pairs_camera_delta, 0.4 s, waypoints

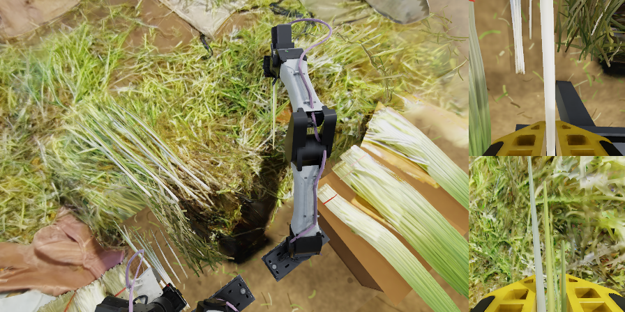R 148 -315 881, 4 -25 97, 100 8 -2, 13. L -164 386 650, 7 28 96, 72 -68 15, 6. Camera 998, 0 -35 -94

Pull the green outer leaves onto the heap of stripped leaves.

R: position x=+26 y=+5 z=+68 rotation rx=+2.4 ry=-0.8 rz=-3.7 grip=-4 | L: position x=-25 y=+57 z=+135 rotation rx=-1.1 ry=-5.6 rz=+2.8 grip=-4
